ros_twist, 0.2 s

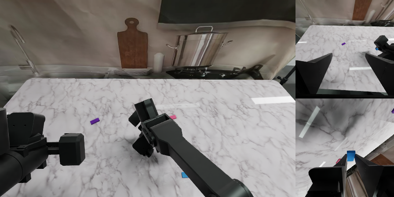R 487 -22 92, 58 6 -81, 52 74 42, 17. L 352 222 273, 75 1 -66, 2 -100 1, 85. Camera 165 -6 621, 68 -1 -73, -1 -100 0

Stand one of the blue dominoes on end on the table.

right_twist: {linear: {x: 0.000, y: 0.037, z: 0.049}, angular: {x: 0.41, y: -0.11, z: -0.46}}
right_gripper: {position: 0.014}
left_twist: {linear: {x: 0.000, y: 0.000, z: 0.000}, angular: {x: 0.00, y: 0.00, z: 0.00}}
left_gripper: {position: 0.085}
